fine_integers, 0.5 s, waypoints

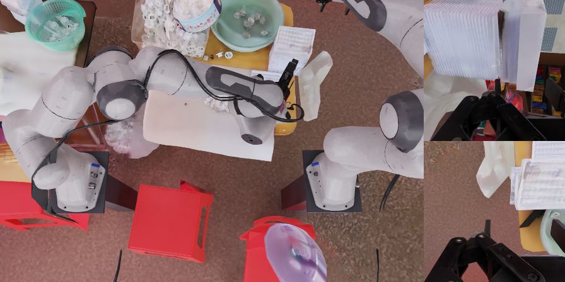R 448 -417 341, -1 0 -100, 17 99 0, 74. L 335 -313 181, 85 -48 -22, 20 -9 98, 57. Camera -246 -28 1251, 28 0 -96, -1 -100 0
44790,-41711,34129,-2607,-31251,63,7408,33479,-31329,18097,15927,9507,7357,5738

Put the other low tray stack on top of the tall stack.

44798,-41700,34134,-2606,-31255,61,7351,33768,-20879,20415,17150,10200,7008,6907
